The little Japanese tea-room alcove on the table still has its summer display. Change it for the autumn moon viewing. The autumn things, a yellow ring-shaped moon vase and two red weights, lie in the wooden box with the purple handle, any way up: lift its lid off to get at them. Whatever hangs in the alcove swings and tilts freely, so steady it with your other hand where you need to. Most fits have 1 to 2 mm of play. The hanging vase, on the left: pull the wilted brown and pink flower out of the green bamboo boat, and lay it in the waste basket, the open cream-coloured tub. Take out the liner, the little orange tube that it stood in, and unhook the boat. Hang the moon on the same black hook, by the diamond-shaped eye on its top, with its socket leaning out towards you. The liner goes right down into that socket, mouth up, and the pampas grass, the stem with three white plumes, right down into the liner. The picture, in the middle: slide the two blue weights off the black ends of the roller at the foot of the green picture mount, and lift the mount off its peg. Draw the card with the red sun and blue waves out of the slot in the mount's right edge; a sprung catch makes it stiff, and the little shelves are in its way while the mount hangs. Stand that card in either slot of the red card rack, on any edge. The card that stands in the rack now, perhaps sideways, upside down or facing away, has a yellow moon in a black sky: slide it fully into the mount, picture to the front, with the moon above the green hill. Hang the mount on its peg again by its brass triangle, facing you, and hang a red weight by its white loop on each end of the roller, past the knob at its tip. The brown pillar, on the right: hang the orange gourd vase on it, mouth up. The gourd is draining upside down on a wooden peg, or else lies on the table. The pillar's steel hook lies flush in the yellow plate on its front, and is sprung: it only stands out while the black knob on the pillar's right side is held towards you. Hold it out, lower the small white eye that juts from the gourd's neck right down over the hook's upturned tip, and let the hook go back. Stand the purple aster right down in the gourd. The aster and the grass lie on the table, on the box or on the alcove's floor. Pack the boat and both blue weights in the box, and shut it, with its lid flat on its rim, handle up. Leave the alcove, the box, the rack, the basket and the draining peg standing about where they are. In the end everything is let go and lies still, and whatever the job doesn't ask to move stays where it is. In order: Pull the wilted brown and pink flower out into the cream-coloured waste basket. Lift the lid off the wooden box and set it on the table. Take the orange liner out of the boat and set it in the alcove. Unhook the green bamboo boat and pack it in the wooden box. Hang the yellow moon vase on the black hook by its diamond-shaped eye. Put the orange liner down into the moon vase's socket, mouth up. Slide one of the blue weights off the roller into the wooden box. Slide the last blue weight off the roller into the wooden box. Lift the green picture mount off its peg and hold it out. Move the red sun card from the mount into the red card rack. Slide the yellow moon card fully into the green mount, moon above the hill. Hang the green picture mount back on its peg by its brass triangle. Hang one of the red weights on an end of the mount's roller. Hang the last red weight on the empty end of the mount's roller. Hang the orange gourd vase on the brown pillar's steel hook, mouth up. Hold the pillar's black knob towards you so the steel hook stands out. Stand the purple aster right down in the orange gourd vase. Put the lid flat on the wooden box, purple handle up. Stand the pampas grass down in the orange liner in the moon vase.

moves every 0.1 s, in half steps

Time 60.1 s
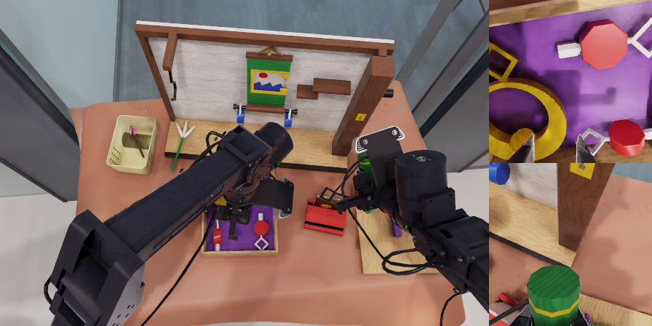C569 R552666310489577562595491529026 L494694302482598500483497401027

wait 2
L498512500
L496526500
L494532502
L496530506
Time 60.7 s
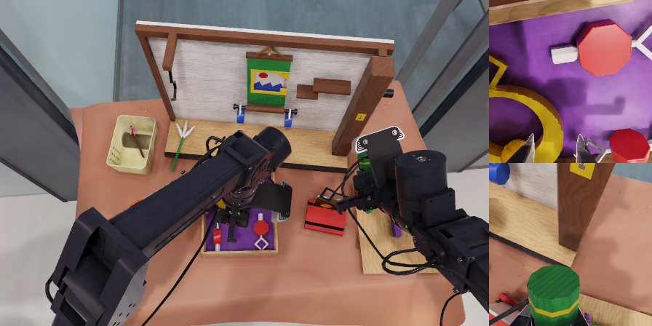C569 R552666310489577562595491529026 L493698302482598499483496402027

L496524506
L498522504500500500500
L498518504
L498514502
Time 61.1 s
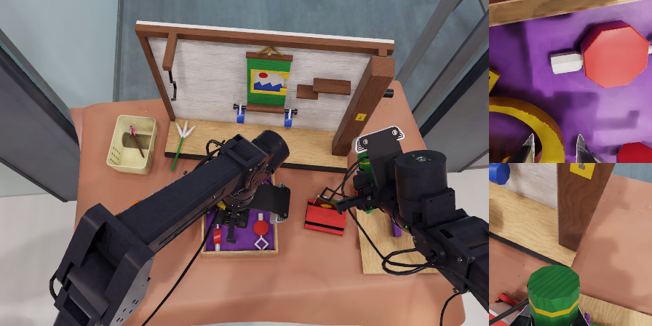C569 R552666310489577562595491529026 L493701302481598499483496402027

L498508502
L498506502
L498504502500500500472
L498504502500500500472
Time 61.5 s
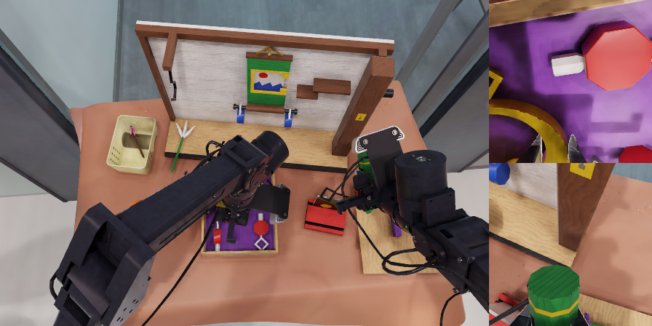C569 R552666310489577562595491529026 L493702302482598499482496402017

L498504502500500500484
L498504502500498500484
L498504502500498500484
L498494502
L498486500
L498472500
L500458500
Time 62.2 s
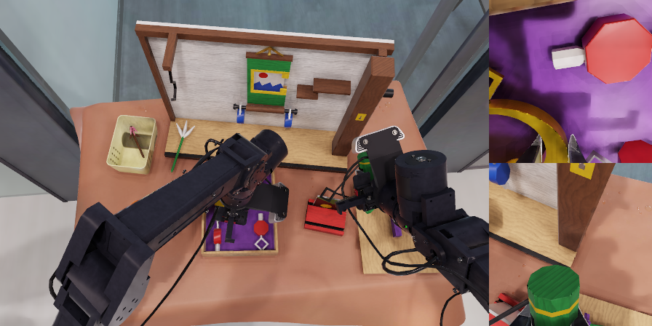C569 R552666310489577562595491529026 L492701302481598499483495402017

L502446500
L502442500
L502458498
L502476498
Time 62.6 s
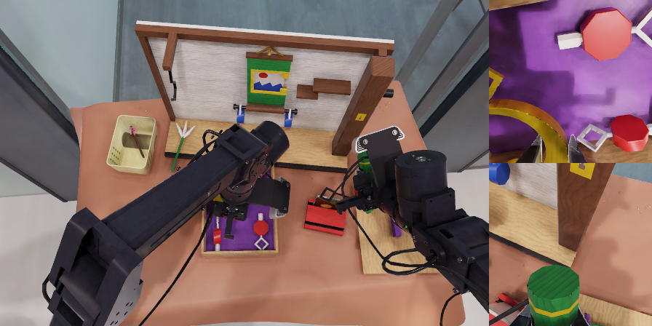C569 R552666310489577562595491529026 L492694303481598499483496402017

L502486498
L504486500
L504486500
L504488500
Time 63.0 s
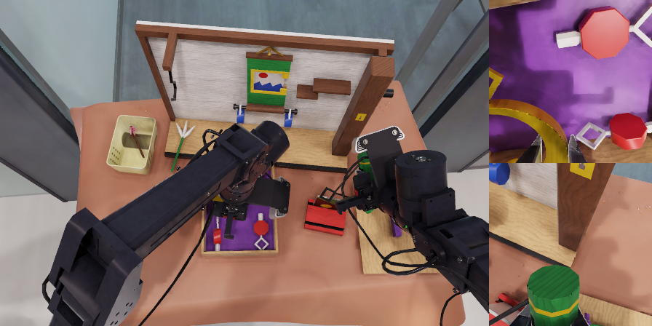C569 R552666310489577562595491529026 L492694303481598499483495402017

L502490500
L502492500
L502496500
hold
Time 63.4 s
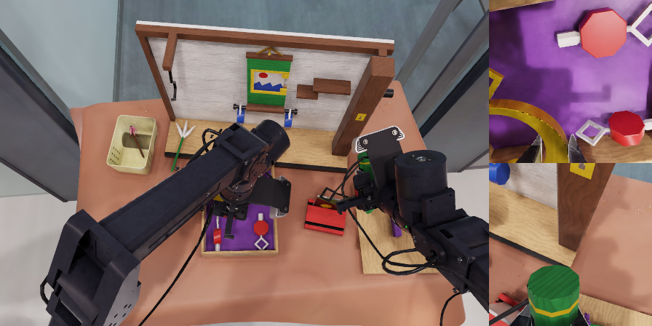C569 R552666310489577562595491529026 L492693303481598499482496402017

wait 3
L498488502510492491490
L498476506519486479490
L501470516525480471490
L501472522528478469490
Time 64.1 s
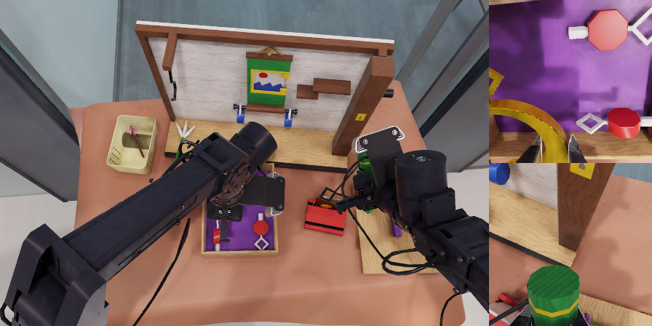C569 R552666310489577562595491529026 L491688302490599507489506401017

L499476522528478469490
L501474522528478469490
L501474524528478469490
L501474524528478467490
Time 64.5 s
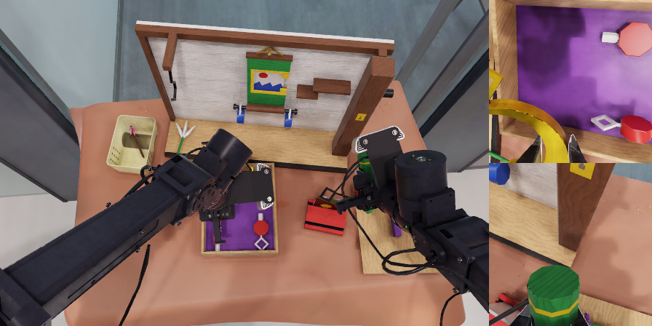C569 R552666310489577562595491529026 L489684305505597523506523403017

L499472526528478467490
L501470528528478467490
L501468528528478467490
L499468528528478467490
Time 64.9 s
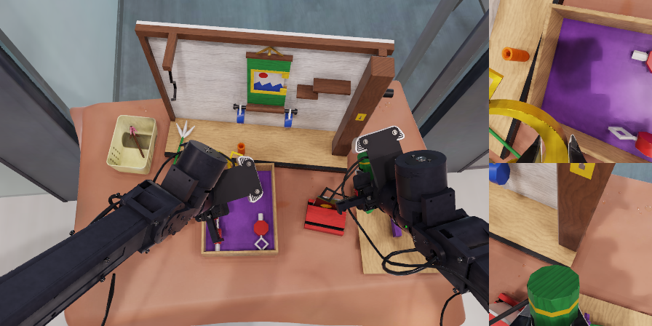C569 R552666310489577562595491529026 L487678308519589542526536411017

L497466528528478467490
L496464530530478467490
L496464530530478467490
L494464530530478469490
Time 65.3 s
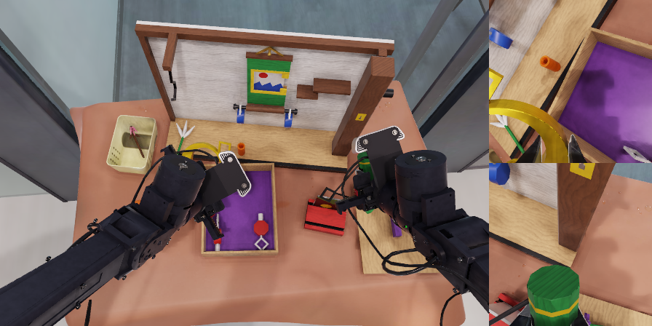C569 R552666310489577562595491529026 L486674310528577557544543421017

L492462532532476470490
L490460532532476468490
L490458532532476468490
L490456532532476468490
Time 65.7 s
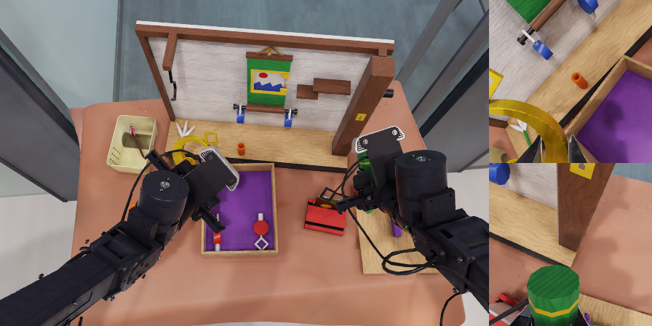C569 R552666310489577562595491529026 L484670313531564571560545434017

L490456532532476468490
L489456529532476468490
L490458530532476468490
L490462530530476467490
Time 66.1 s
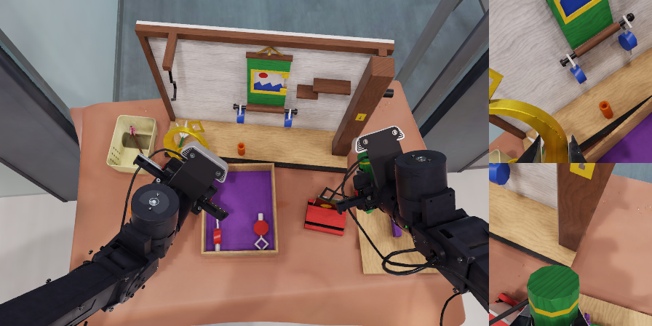C569 R552666310489577562595491529026 L482663318529543586578542453017

L490462530532478468490
L489462529532476468490
L489466527530478469490
L491470526525482471490
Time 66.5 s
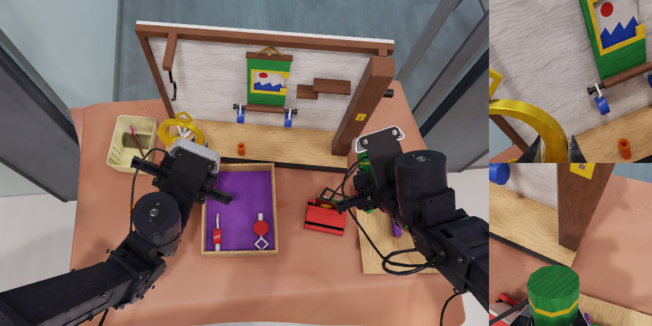C569 R552666310489577562595491529026 L481659323522524594589534470017

L491474520521484477490
L493478512515490485490
L495480512517490485490
L497486516517490483490
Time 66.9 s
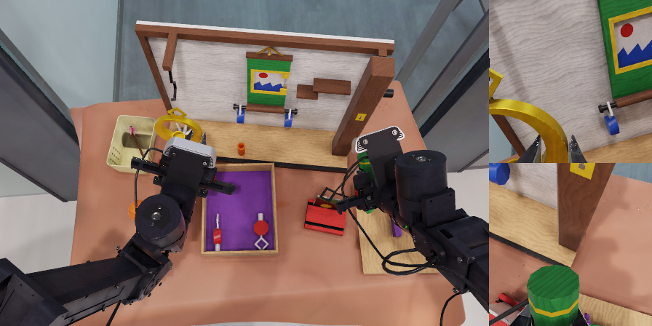C569 R552666310489577562595491529026 L480658326518515597593528478017

L495486518517488483490
L495480516519488481490
L496484510515492487490
L496488504508496492490
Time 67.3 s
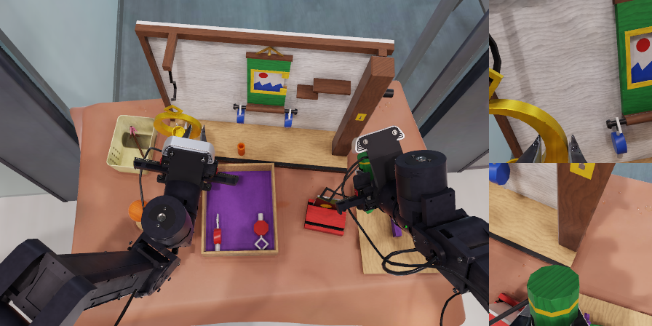C569 R552666310489577562595491529026 L480657329513508599596523485017

L498488502506498494490
L498492500504498496490
L496492500
L498492500
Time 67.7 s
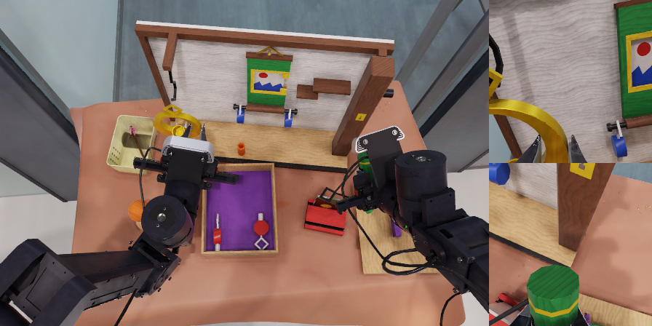C569 R552666310489577562595491529026 L480656329513507599597522486017

L498494500
hold
hold
hold
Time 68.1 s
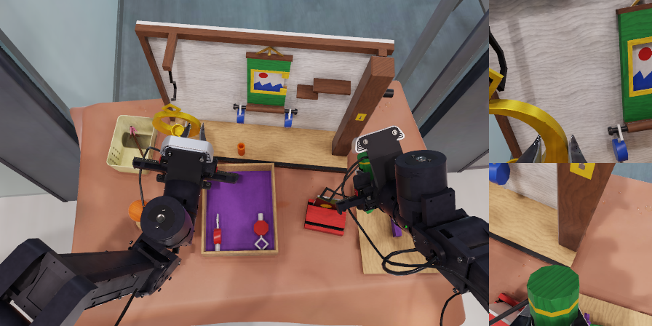C569 R552666310489577562595491529026 L479655329512505599597521487017

hold
L500502508498502498490
L501502516
L503504522
L505508522
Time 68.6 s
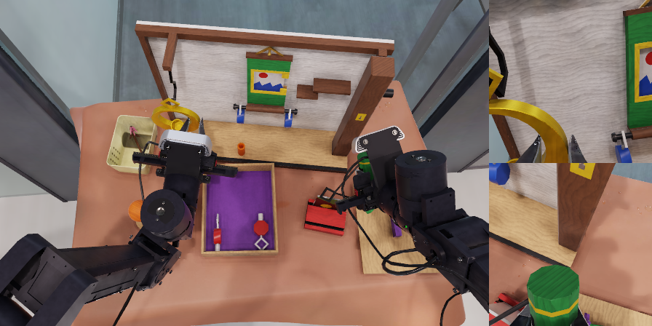C569 R552666310489577562595491529026 L479655332512505599597520487017

L505512518
L505516514
L503516514
L505514512
